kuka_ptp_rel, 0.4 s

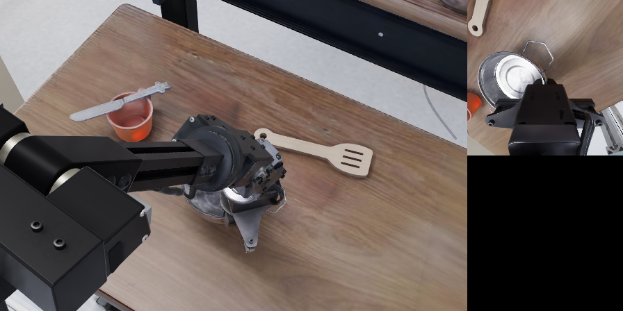R joints -4 11 39 13 34 28, 272 1 63, 10 13 -99, -67 -73 -16, 8. Camera 30 -148 635, 45 28 -84, 53 -85 0

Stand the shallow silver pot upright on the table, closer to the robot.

PTP_REL {A1 -8.42, A2 -0.45, A3 6.92, A4 5.25, A5 -4.72, A6 -13.69}
GRIP(0.0)
